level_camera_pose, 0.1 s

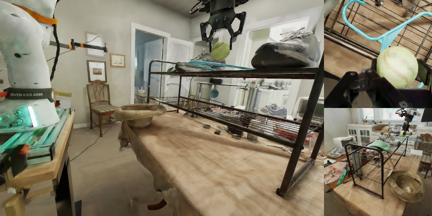R 205 -118 508, 16 98 14, 83 -6 -55, 63. Camera 275, 1 21 98, 100 -5 0
R551471377516598514583494445063

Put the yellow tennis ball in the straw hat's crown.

R541468379513598514588495453023
